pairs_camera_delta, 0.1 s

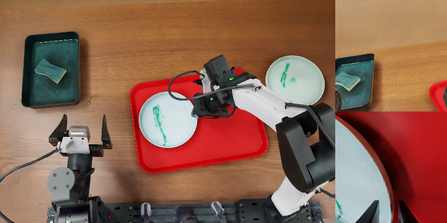R 94 6 888, -40 30 86, 91 4 41, 20. L -214 23 731, 0 -92 38, 100 3 7, 97. Camera 888, -1 -30 -95

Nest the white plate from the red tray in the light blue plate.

R: position x=+2 y=+5 z=+3 rotation rx=-0.5 ry=+0.8 rz=+0.0 grip=+1 | L: position x=+0 y=+0 z=+0 rotation rx=+0.1 ry=+0.0 rz=+0.0
